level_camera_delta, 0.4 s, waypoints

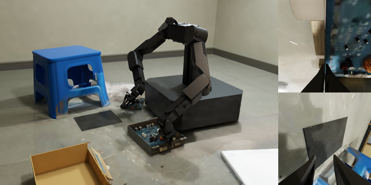R -108 766 1818, -67 70 -26, -62 -71 -33, 33. L 189 844 1395, 24 96 13, -48 0 87, 2. Camera 897, 0 34 94, 100 0 0

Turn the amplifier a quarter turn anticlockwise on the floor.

R491489499499500501501 L498503502500499500498
